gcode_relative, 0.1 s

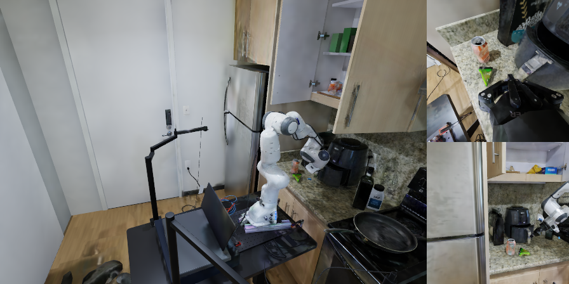R 472 90 130, 45 53 -72, 75 -66 -1, 0. Camera -820 -911 1013, 38 83 -41, 91 -41 0

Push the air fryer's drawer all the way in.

G91 G1 X7.2 Y-0.2 Z0.0
